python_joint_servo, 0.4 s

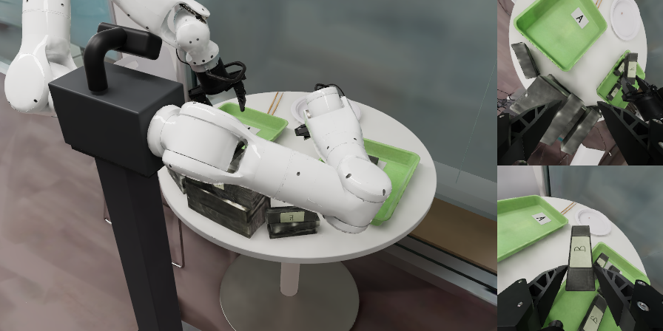R joints -44 -28 36 -103 51 44 6, 551 -200 180, 65 30 -70, 60 -76 24, 41. L joints -56 -72 40 -119 129 -18 40, 354 -22 290, 26 -17 -95, 60 -75 29, 58. Camera -537 -608 922, 69 41 -60, 50 -86 -1
right.servo_j([-0.774, -0.487, 0.621, -1.793, 0.896, 0.771, 0.097])
right.gripper.move(0.041)
left.servo_j([-0.972, -1.262, 0.706, -2.069, 2.252, -0.310, 0.698])
left.gripper.move(0.058)

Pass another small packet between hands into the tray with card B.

right.servo_j([-0.914, -0.601, 0.763, -1.583, 1.145, 0.738, -0.226])
right.gripper.move(0.026)
left.servo_j([-1.026, -1.383, 0.622, -2.122, 2.417, -0.108, 0.807])
left.gripper.move(0.057)
